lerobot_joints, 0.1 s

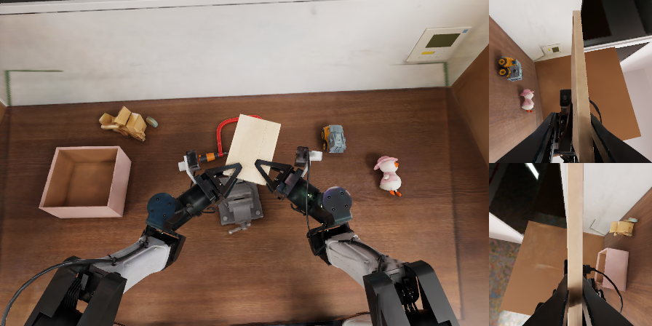R joints 12 90 30 69 -40 86, 368 -64 248, 61 78 13, 20 0 -98, 9. L joints -25 98 35 70 32 -85, 363 -11 239, 56 -82 12, -19 1 98, 30. Camera 73 -21 868, 44 -1 -90, -5 -100 -1
{"right_j1.pos": 11.7, "right_j2.pos": 90.4, "right_j3.pos": 30.0, "right_j4.pos": 69.3, "right_j5.pos": -40.2, "right_j6.pos": 86.4, "right_grip.pos": 9, "left_j1.pos": -24.6, "left_j2.pos": 97.5, "left_j3.pos": 35.2, "left_j4.pos": 70.4, "left_j5.pos": 31.9, "left_j6.pos": -84.9, "left_grip.pos": 30}

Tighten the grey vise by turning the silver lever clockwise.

{"right_j1.pos": 10.5, "right_j2.pos": 89.1, "right_j3.pos": 31.1, "right_j4.pos": 64.8, "right_j5.pos": -43.2, "right_j6.pos": 81.2, "right_grip.pos": 0, "left_j1.pos": -20.4, "left_j2.pos": 92.7, "left_j3.pos": 28.1, "left_j4.pos": 73.3, "left_j5.pos": 36.0, "left_j6.pos": -85.1, "left_grip.pos": 32}
